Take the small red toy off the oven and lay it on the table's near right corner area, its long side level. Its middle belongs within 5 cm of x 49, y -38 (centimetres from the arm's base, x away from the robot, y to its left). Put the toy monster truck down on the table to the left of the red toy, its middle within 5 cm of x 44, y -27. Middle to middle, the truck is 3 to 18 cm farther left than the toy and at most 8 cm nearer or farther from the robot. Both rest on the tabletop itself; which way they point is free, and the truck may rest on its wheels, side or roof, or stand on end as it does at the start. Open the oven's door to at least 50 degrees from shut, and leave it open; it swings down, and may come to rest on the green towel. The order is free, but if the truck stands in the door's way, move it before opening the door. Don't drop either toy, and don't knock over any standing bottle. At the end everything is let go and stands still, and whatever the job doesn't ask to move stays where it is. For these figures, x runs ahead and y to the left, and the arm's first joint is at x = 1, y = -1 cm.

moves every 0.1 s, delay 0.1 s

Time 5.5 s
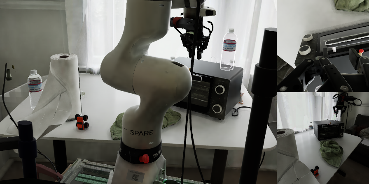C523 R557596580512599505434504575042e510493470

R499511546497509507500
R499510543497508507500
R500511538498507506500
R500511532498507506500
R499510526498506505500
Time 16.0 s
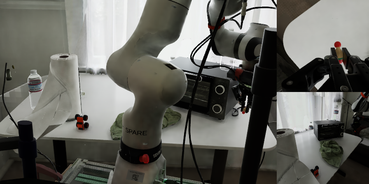C523 R605642540498600499423499563015e537506477

R539536498501492498490
R533529501501494498490
R532535501501494498490
R529537502501494498490
R528538503502493498490
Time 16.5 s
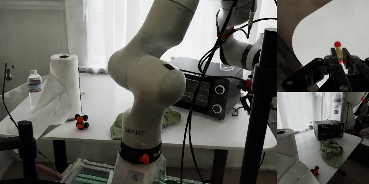C523 R613651536498600499419499558015e544511479

R526535504501494498490
R522532506501496498490
R518528508501497498490
R515525510501498497490
R513522510501498497490
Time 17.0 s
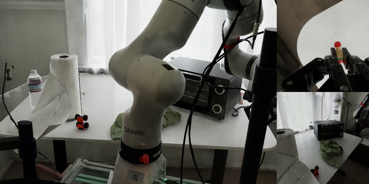C523 R618661534497600499416498555015e550517481

R513520509501498497490
R513519509501498497490
R513518509501498497490
R512518509501498497490
R512517509501498497490
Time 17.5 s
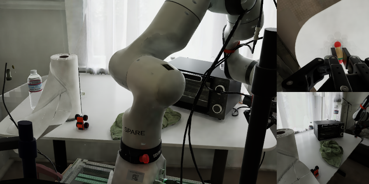C523 R618665534497600499416498555015e551520482

R512514508501498497490
R512511508501498497490
R512509508501498497490
R512508508501498497490
R511508508501498498490
